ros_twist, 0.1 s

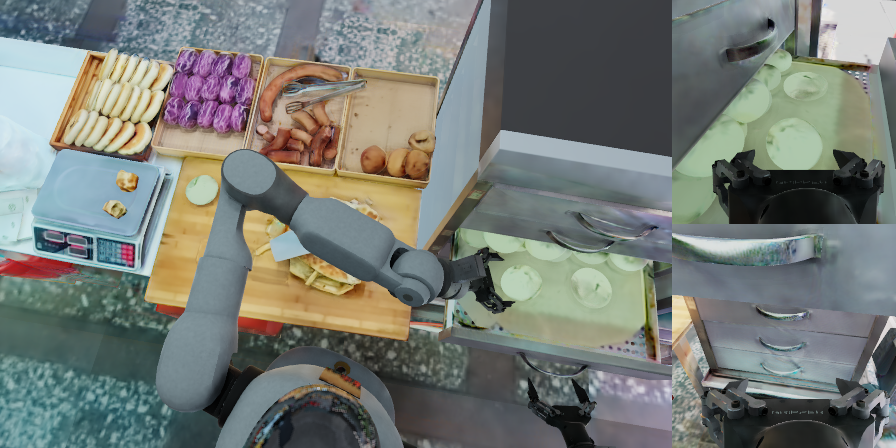R 305 -459 165, 75 31 -58, 39 -92 1, 102. L 436 -254 324, 43 -70 -57, -85 -52 0, 94. Camera 95 13 1254, 31 14 -94, 42 -91 0

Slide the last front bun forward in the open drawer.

right_twist: {linear: {x: 0.000, y: 0.000, z: 0.000}, angular: {x: 0.00, y: 0.00, z: 0.00}}
right_gripper: {position: 0.102}
left_twist: {linear: {x: 0.008, y: -0.013, z: -0.011}, angular: {x: 0.00, y: 0.00, z: 0.00}}
left_gripper: {position: 0.093}
